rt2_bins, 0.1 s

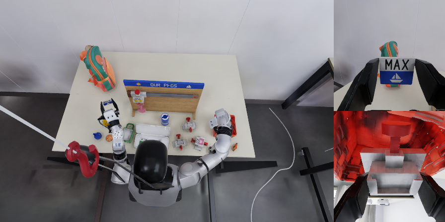R 336 -391 88, 13 -47 -87, 96 26 0, 56. L 346 271 258, 88 41 23, 42 -91 0, 47. Camera -107 -45 1069, 46 1 -89, 4 -100 1

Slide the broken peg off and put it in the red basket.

0 128 127 126 128 128 128 205 128 128 128 128 128 128 248
